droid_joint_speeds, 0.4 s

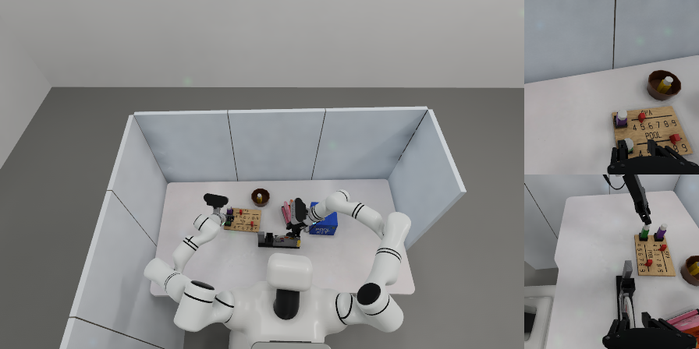R joints 62 81 -139 -71 -76 -58 129, 371 -39 152, 1 49 -87, 100 -4 0, 25. L joints -25 -92 108 94 146 67 -205, 459 241 116, 53 -9 -84, -18 -98 -1, 37. Camera -181 45 1381, 57 3 -82, 2 -100 -2

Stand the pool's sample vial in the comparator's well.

[0.00, 0.00, 0.00, -0.01, 0.00, 0.00, 0.00, 0.57, -0.03, -0.08, 0.00, -0.10, 0.13, -0.01, -0.11, 0.38]
